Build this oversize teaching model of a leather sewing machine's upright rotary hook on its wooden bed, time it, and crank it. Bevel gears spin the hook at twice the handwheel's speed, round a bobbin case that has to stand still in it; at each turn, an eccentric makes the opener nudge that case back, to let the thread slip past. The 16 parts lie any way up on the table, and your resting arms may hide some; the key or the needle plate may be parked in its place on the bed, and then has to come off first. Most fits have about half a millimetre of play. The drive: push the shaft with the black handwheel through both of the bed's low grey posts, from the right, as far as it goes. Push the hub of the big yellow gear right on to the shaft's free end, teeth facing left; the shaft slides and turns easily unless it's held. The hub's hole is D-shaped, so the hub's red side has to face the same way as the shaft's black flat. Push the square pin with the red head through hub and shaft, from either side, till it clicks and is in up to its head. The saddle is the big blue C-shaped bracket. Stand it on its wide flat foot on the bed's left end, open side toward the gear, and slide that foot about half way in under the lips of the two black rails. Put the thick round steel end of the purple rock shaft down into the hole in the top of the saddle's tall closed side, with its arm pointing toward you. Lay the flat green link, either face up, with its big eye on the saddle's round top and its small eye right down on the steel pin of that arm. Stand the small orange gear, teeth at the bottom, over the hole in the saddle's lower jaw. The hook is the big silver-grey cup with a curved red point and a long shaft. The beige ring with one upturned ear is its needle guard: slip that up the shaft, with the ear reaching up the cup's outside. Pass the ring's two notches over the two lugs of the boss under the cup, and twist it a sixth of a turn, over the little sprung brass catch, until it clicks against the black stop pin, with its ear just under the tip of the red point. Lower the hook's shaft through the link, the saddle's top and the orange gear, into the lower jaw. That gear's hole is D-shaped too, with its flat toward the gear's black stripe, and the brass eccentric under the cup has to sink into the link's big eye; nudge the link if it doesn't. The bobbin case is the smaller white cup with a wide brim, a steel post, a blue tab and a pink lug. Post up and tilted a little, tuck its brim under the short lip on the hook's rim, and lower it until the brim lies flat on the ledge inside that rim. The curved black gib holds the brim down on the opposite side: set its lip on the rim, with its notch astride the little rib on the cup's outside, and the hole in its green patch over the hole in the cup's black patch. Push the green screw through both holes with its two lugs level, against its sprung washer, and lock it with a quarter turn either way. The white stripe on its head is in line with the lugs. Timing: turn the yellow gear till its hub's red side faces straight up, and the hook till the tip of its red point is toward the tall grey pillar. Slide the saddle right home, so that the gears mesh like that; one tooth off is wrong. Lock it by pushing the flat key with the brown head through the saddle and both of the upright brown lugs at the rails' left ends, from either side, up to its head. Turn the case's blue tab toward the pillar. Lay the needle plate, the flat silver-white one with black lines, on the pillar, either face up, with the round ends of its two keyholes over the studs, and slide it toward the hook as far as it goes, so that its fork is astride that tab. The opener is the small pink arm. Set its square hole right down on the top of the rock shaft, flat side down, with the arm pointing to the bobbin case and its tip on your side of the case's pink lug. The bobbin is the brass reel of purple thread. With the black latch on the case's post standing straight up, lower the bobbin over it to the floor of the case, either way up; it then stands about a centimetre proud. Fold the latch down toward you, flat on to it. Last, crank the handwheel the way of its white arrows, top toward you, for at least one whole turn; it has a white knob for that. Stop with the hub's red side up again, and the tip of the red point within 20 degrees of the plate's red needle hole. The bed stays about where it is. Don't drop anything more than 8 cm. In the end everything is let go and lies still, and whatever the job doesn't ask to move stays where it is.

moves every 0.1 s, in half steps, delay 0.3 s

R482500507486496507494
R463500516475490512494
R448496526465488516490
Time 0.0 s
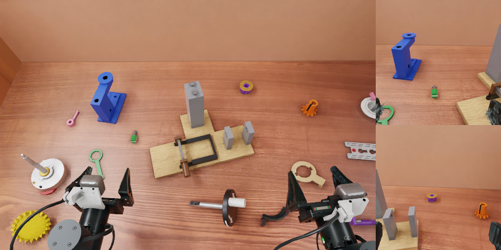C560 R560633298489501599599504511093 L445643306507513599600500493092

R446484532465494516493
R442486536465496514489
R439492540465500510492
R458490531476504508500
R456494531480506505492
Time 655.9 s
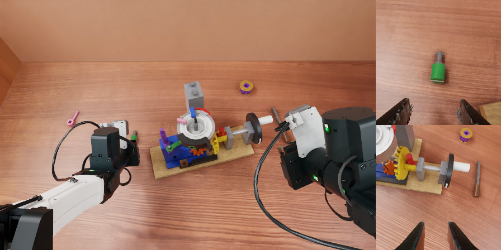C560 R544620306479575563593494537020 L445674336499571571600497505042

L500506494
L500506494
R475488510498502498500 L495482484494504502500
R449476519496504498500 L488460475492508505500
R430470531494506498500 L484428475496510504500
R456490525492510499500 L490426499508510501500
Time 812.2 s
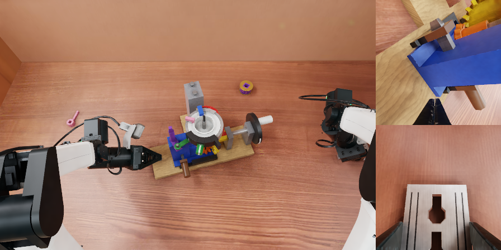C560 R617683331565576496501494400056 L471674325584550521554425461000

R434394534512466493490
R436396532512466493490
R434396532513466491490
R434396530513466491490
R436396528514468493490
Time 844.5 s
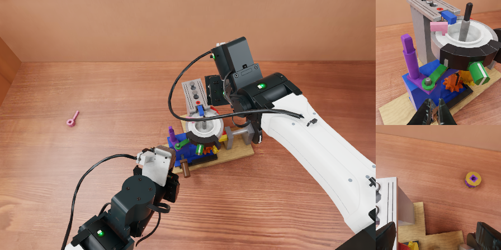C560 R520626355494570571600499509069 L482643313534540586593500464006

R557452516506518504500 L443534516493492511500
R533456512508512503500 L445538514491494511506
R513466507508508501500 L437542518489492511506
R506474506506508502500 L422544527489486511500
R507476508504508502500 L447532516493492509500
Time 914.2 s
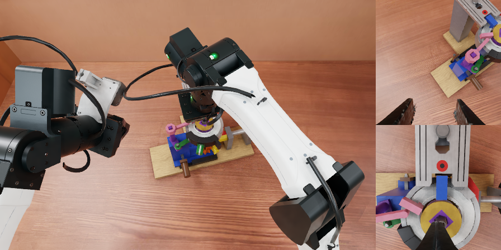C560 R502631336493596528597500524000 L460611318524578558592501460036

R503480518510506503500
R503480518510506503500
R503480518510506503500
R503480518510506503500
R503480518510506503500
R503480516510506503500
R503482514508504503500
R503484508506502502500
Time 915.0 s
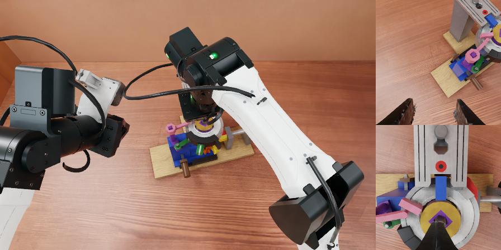C560 R502631337493595529597500523000 L460611318524578558592501461036

R502484506506502502500
R502484506504502504500
R502484506
R500484506
R500486504
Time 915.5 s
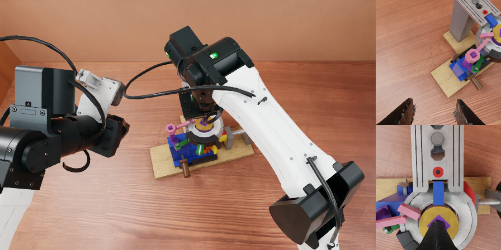C560 R502631338494595531598499521000 L460611318524578558592501461036

R500490502
R500490502
R500492502
R500490502
R500490502
R500490502
R500498502502498502500
R500508502
R502518500502496502500
R507518491500494500500
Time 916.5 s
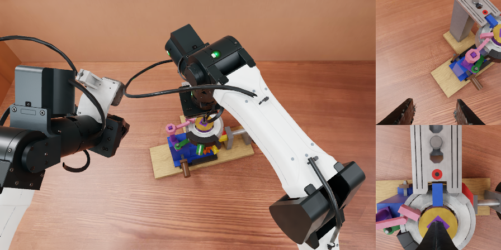C560 R502630338493594532598500521000 L460611318524578558592501461036

R509496479502494502500
R508476469504492504500
R508470463504494504500
R505474462504494504500
R506482464504494504500
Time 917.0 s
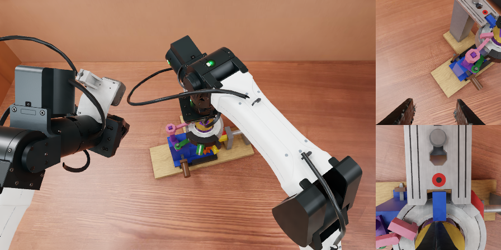C560 R502637338494595531598499521000 L460611318524578558592501461036

R504490464502494504500
R500488470502494502500
R500492470
R498496472
R498496474
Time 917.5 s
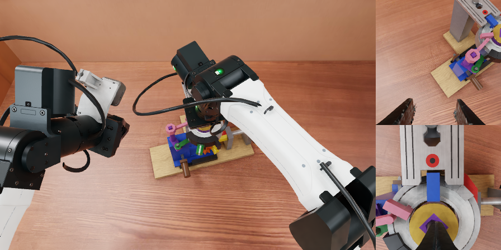C560 R504636335493594533598500522000 L460611318524578558592501461036

R498500474
R498504476
R499508478
R499510478496496500500
R499510478494496498500
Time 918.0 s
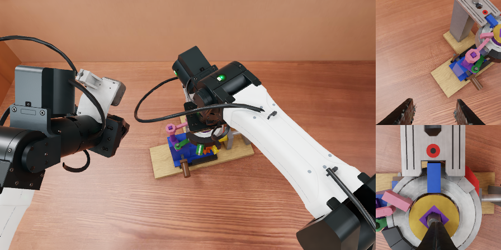C560 R504637333492594534597500522000 L460611318524578558592501461036

R499510478494496498500
R499510478494496498500
R499510478494496498500
R499510478494496498500
R499510478494496498500
R499510480494496498500
R497510484
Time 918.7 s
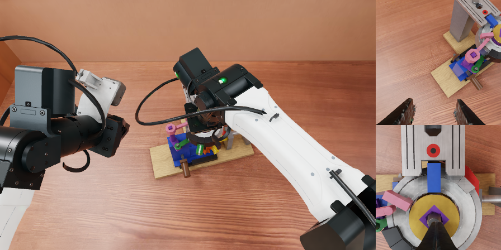C560 R504637333491593535597501522000 L460611318524578558592501461036

R497508490
R497508492
R497508492
R497508492
R497508492
R497508492
R499508492
R497508492
R497508492
R497508492
R497508492
R497508492
R497508492
R503488492496502502500 L473512490498496500500
R509468491494506504500 L447524482496494502500
R513456491492508507500 L438530474494494502500
R517448513497516516514 L440540466492498503500
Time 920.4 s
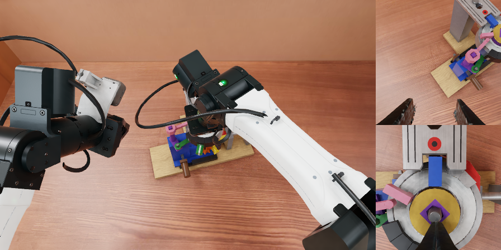C560 R504637332492593535597500523000 L459611318523578558592501462036

R520446533504524524508 L440546466492500501500
R528454536502528524500 L446546466492500501500
R534456536502530524506 L446546466492502499500
R532450536502532526509 L446546466494502498500
R530450532502530526500 L450544467496502498500
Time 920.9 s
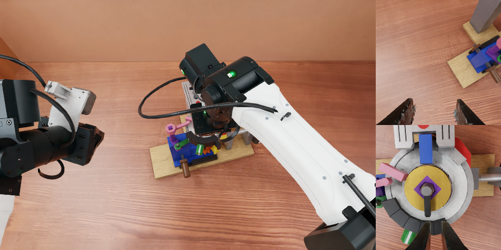C560 R510633329491596525599506513009 L441616313516580557596501471036

R536448536502534528500 L476534478496506498500
R542450535500536530500 L501522486498510498500
R551456537498540532500 L511516489498510496500
R553460539496542532500 L511518489496506496500
R552468535492542531500 L509518489496504496500
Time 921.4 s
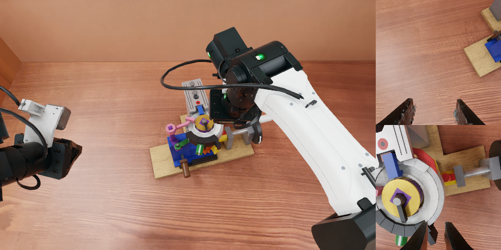C560 R519630332483596522598519492015 L432620310515581557596501473036

R550476535490542531500 L507518491
R549492539488540529500 L507518491
R549508539484540527500 L507518491
R549520539480538525500 L507518491
R549524537480538523500 L507518491
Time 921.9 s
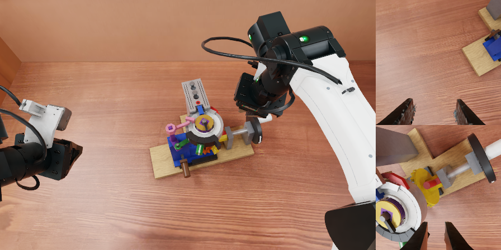C560 R529629336475595518589530467015 L432620310515581557596501472036

R549526539482538523506 L506514494
R549528539481538521506 L504508496
R549528539479538521509 L504502496
R551532539479540521506
R551532541482540523507
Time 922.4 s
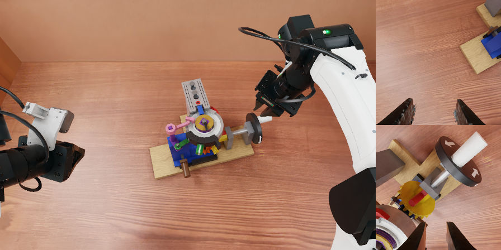C560 R540638340467594508574531441021 L433622309517582555596499471036

R553530539482540523500
R551530539481540521500
R551532539481540521500
R547534539483538521500
R543532537485536521500
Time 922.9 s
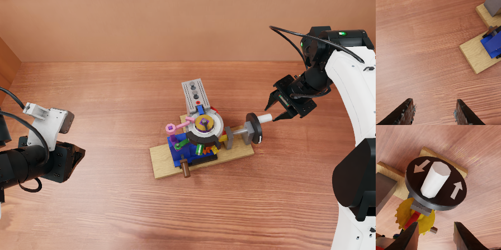C560 R550648343456590499553525419031 L433622309517582555596499471036

R534522532489528517500
R520518529495522512516
R510516527501516508516
R506516526501514508507
R505522520498512506500
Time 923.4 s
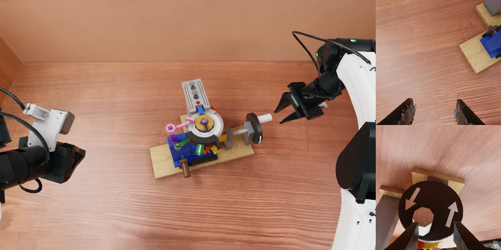C560 R557656345447585495534516407039 L433622309517582555596499471036

R507526516498510506500
R507528516498510504500
R507528514496510504500
R507528516496510504500
R509524513498508504500
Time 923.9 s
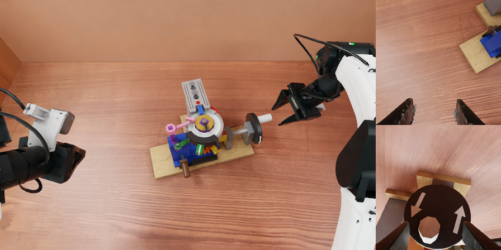C560 R556659347445583498529517406046 L433622309517582555596499471036

R509518513500506504500
R509512513500506504500
R511510513
R511510515
R511510513
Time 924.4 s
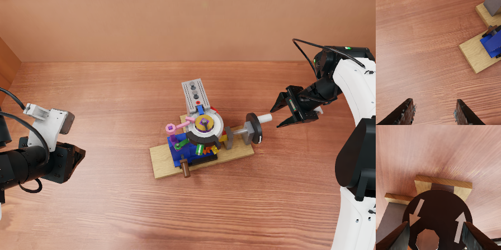C560 R556661347444583497527515405046 L433622309517582555596499471036

R511510513
R511510513
R511510513
R513510515
R513510515
R511510515
R513508515
R513508515
R511508515
R511508515
R513508515
R511508515
R511508515
R513508515
R513508515
R513508515
R511508515
R511508515
R511508515
R513508515
R495502514506504502500
R483498513508506503500
R479492509506506504500
R474474508508506503500
R475462514512504501500
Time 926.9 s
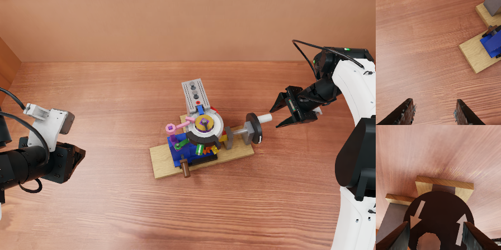C560 R555664347443582497525514404046 L433622309517582555596499471036

R481458513514504501500
R487458515514504501500
R489462515512504501500
R489464515512504501500
R485466513512504501500
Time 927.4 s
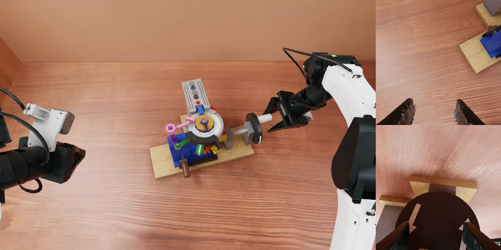C560 R550665346443582496525513404046 L433622309517582555596499471036

R487464513514504501500
R493462515514504501500
R499462518514502501500
R503464518512502501500
R503466520512502501500
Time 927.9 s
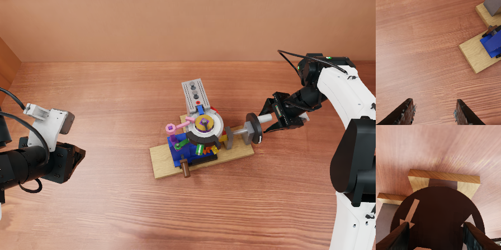C560 R547665345443582496524513404046 L433622309517582555596499471036

R503466522514502501500
R503466522514502501500
R503466522514502501500
R503466522514502501500
R503466522514502501500
R503466520514502501500
R503466520514502501500
R503466520512502501500
R503466520512502501500
R503466520514502501500
R503466522514502501500
R503466520514502501500
R503466520514502501500
R503466520514502501500
R503466520512502501500
R503466520512502501500
R503466520514502501500
R503466522514502501500
R503466520514502501500
R503466520514502501500
R503466520514502501500
R505474516510502501500
R507480514508504501500
R509486513506504502500
R509486513506504502500
R509484515508504501500
R507484516508502501500
R507484514506502502500
R509484515508502501500
R509484517508504501500
R507484518508502501500
R507484518508502501500
R509484517508502501500
R509484517508502501500
R507484518508502501500
R507480518510502501500
R507478520510502501500
R507476520512502501500
R507474522512502501500
R507472522512504501500
R510468523514504501500
R508466524514504501500
R507464522514502501500
R507464522514502501500
R508464524514502501500
R508464524516502501500
R508464526516502501500
R508464524516502501500
R508464524514502501500
R507464522514502501500
R508464526516502501500
R508464524516502501500
R508464524516502501500
R508464524514502501500
R507464522514502501500
R508464526516502501500
R508464524516502501500
R508464524516502501500
R508464524514502501500
R507464522514502501500
R508464524516502501500
R508464524516502501500
R508464524514502501500
R507464522514502501500
R508464526516502501500
R508464524516502501500
R508464524516502501500
R508464524514502501500
R509472517510502501500
R509480517510502501500
R509486515508502501500
R507486514508502501500
R507486514508502501500
R507486514508502501500
R509484515508502501500
R509484515508502501500
R505484514508502501500
R505484516508502501500
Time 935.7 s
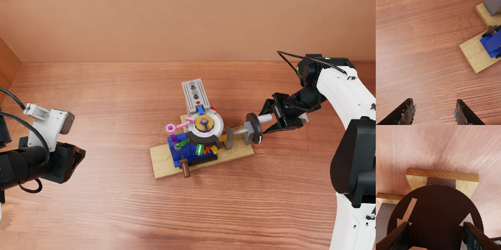C560 R547665344442582496523512404046 L433622308517582555596499471036

R505484514508502501500
R505484514508502501500
R505484514506502502500
R505484514506502500500
R505482516508502499500
R505480518510502499500
R507476520512502501500
R507474518512502501500
R505470520512502501500
R505468520512502499500
R505466522514502499500
R508464524516502499500
R508464524514502499500
R507464522514502499500
R506464524516502501500
R506464524516502501500
R505464522514502499500
R505464522514502499500
R507464522514502499500
R507464522514502499500
R507464522514502499500
R507464522514502499500
R507464522514502499500
R505466522514502499500
R505472516512502499500
R505486510506502500500
R504496506
R504500506
R504500506
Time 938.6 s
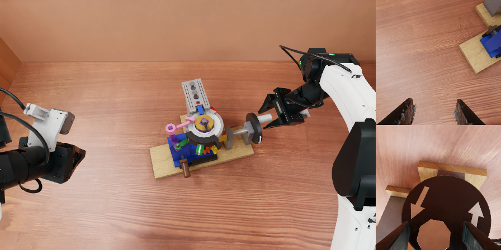C560 R547660347443582501523518404046 L433622308517582555596499471036

R504500506
R504502504
R504502504
R504502504
R504502504
R504502504
R504502504
R504502504
R502502504
R500504502
R500506500500500500460
R500506500498500500460
R500506498498500500478
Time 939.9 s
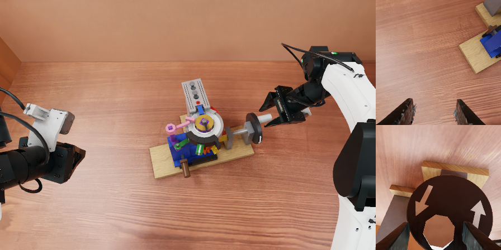C560 R547660347443582502523519404046 L433622308517582555596499471036

R500506500498498500480
R500506498498498500480
R500506500500500500480
R500506502
R500506498
R500506498
R500506498
R500506498
R500506498
R500506498
R500506498
R500506498
R500506498
R500506498
R500506498
R500506498
R500504496
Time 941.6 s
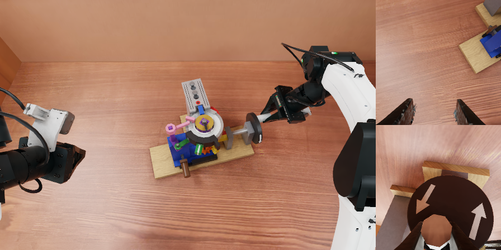C560 R547660348443582503522519404021 L433622308517582555596499471036

R500504496
R500504496
R500504496
R500504496
R500504498
R500504498
R500504498
R500504498
R500504498
R500504498
R500504498
R507492487
R513482477496502500490
R516488469494502498490
R518496465494502496490
R518504463494500494490
R520512465494500494490
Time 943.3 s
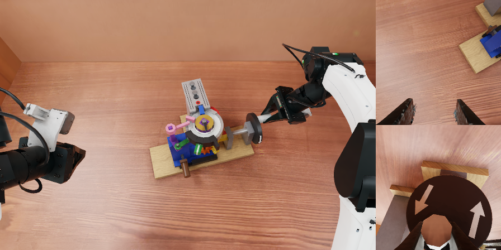C560 R548660346442582502522518404021 L433622308517582555596499471036

R520518465491500493490
R520524463489500493490
R521532460487502491490
R521538460487502489490
R522544462487500489490
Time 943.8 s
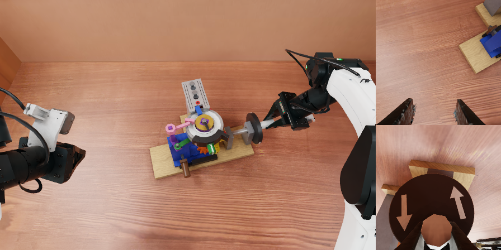C560 R549661342442582501522517404021 L433622308517582555596499471036

R524548464487500487490
R524548468487500487490
R522546470489500487490
R522544476489500487490
R524546474489500487490
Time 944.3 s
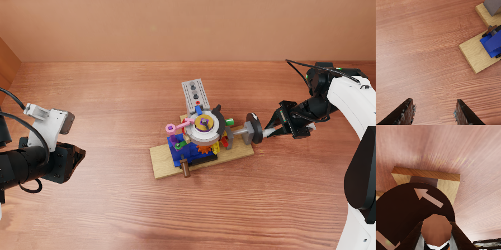C560 R550666337443582499523515404021 L433622308517582555596499471036

R524550476489500487490
R524556476489500485490
R523558480489500485490
R521558483487500485490
R519560485487500483490
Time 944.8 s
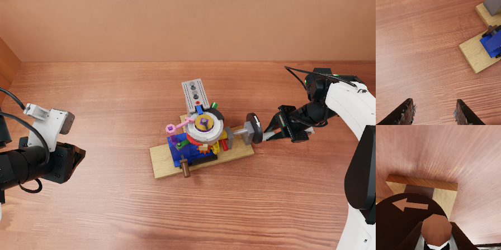C560 R550670337443582501523517404021 L433622308517582555596499471036

R519566489487500483490
R518570495489500485490
R518570501489500485490
R516566507491500485490
R515560511493500486490
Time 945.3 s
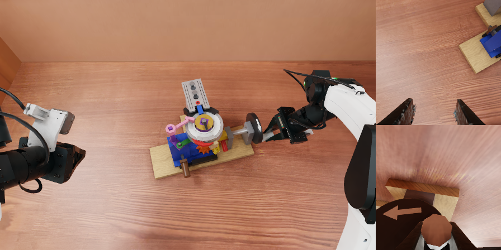C560 R550671338443582501523518404021 L433622308517582555596499471036

R513556515493500486490
R513552521495502486490
R512546525497502488490
R512542527497502488490
R512538527497502488490
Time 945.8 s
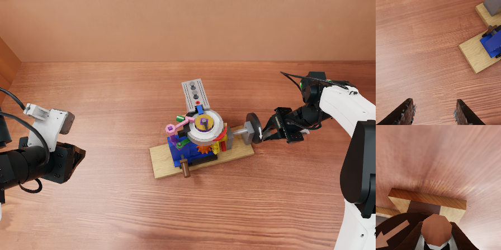C560 R549675341443582502523519405021 L433622308517582555596499471036

R512534527497502488490
R510530527499502490490
R510526527499502490490
R510524527499502490490
R512524523499502490490
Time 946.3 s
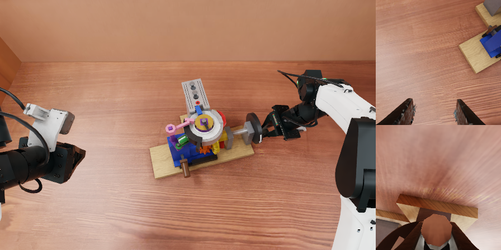C560 R548677344443582503523520405021 L433622308517582555596499471036

R511524521499502490490
R513524519501502490490
R513524519501502490490
R513524517499502490490
R513524517499502490490
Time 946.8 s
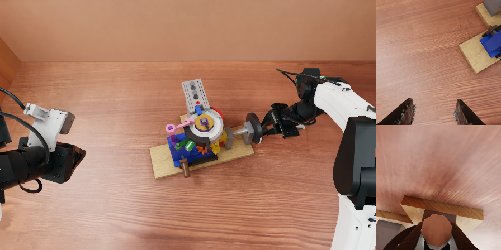C560 R548677345443582503523520405021 L433622308517582555596499471036

R513524517499502490490
R513524517499502490490
R513524517499502490490
R513524515499502492490
R513524511499502492490
R513524511499502492490
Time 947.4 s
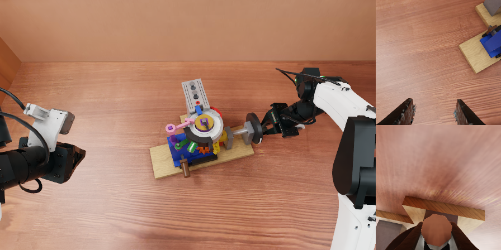C560 R548677346443582503523520405021 L433622308517582555596499471036

R515524511499502492490
R515524511499502492490
R507518520502502494490
R502512530504500496490
R501506538506502496490
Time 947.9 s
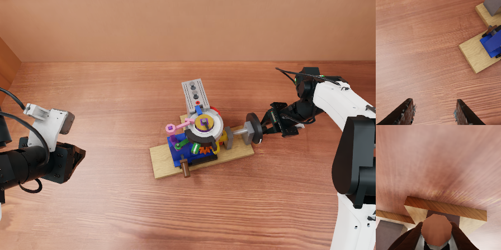C560 R548677346443582503523520405021 L433622308517582555596499471036

R499500542506502498490
R497494544508502499490
R497488546508502499490
R495482544508502501490
R493476547510502503490
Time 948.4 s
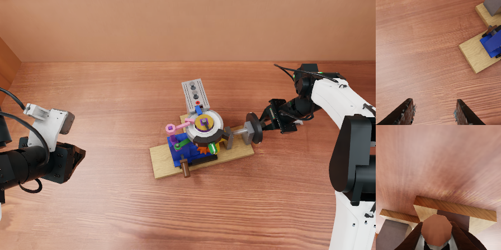C560 R547675350443582504524521405021 L433622308517582555596499471036

R493468549514502505490
R491462549514502505490
R491456549515502507490
R489450549516502507490
R489444547519502509490
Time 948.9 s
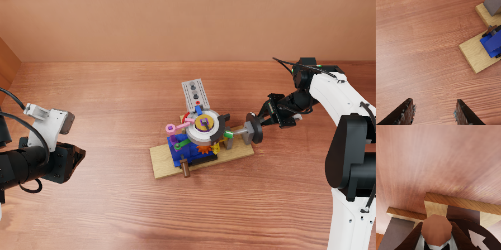C560 R546673352443582503524520405021 L433622308517582555596499471036

R489438545519502509490
R489436541517502511490
R489432539517502511490
R490430535517502511490
R494428532519502513490
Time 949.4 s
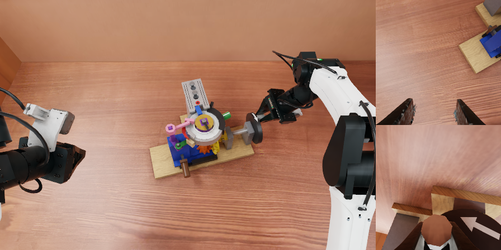C560 R546670354443582502524519405021 L433622308517582555596499471036

R494422528519502513490
R494416524517502513490
R495412518517504513490
R495414512517504513490
R496418506515504513490
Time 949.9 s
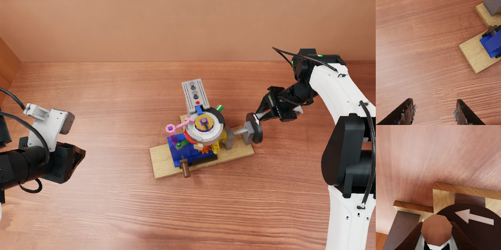C560 R546668354444583501524518405021 L433622308517582555596499471036

R498416498513504513490
R501416492511504511490
R503416484509504511490
R505418478509504511490
R506420470507504510490
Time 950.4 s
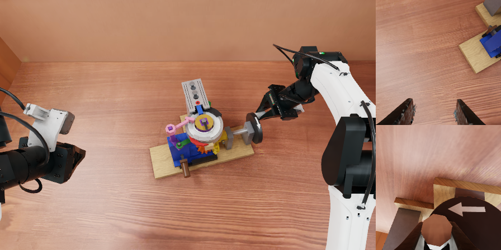C560 R546666354444583501524518405021 L433622308517582555596499471036

R510422463505504508490
R509432459503502508490
R509448461498502506490
R508462467498502506490
R508470469
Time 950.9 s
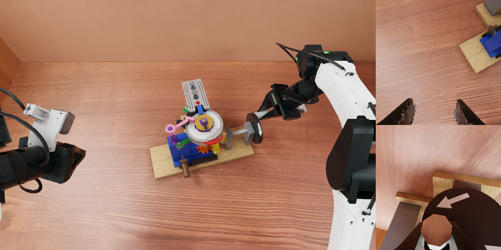C560 R547662351444583503523520405021 L433622308517582555596499471036

R510474467496502504490
R510478467
R508478471
R508480473
R508480475
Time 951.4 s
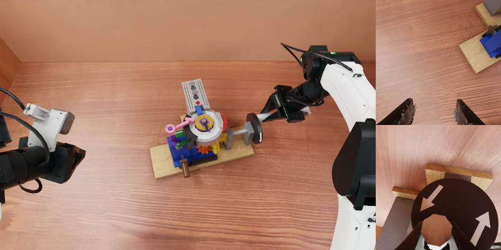C560 R547660348443582503523520405021 L433622308517582555596499471036

R506480476
R506480476
R506480476
R508480475
R507480478
